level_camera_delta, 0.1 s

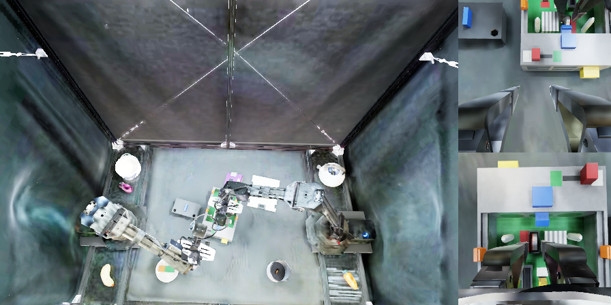R -1 1216 278, -9 94 -32, -96 0 27, 16. L -95 1145 161, 13 85 50, 97 0 -25, 34. Camera 1251, 2 89 45, 100 -2 0

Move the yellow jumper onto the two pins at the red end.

R499464500500500503499 L500500500500500500499
